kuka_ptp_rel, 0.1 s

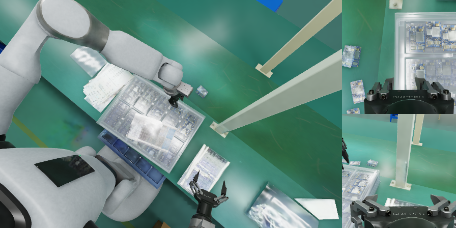R joints -120 72 72 135 19 -32 -37, 304 -347 239, 79 20 -58, 28 -96 4, 102. L joints -28 -82 106 -75 -82 33 22, 490 -43 99, 3 -21 -98, -99 -10 -1, 43. Camera 270 -165 1009, 16 13 -98, 63 -78 0

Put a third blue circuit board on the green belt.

L: PTP_REL {A1 0.13, A2 0.46, A3 -0.29, A4 -2.02, A5 -0.76, A6 0.44, A7 -2.14}
